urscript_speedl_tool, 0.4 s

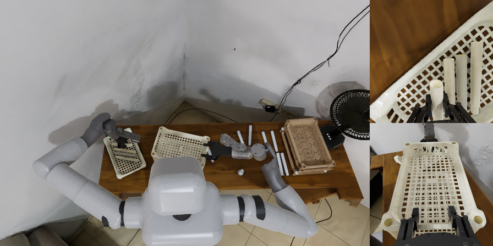R 108 1028 386, -91 38 19, 21 0 98, 48. L -328 1203 482, 17 98 -2, -16 1 -99, 16. Camera 1246, 1 89 46, 100 -1 0

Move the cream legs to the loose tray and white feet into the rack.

speedl(in_tool([0.000, 0.000, 0.000, 0.00, 0.00, 0.00]), a=5) # right
rq_move(86) # right
speedl(in_tool([0.000, -0.001, -0.003, -0.01, 0.00, 0.00]), a=5) # left
rq_move(59) # left
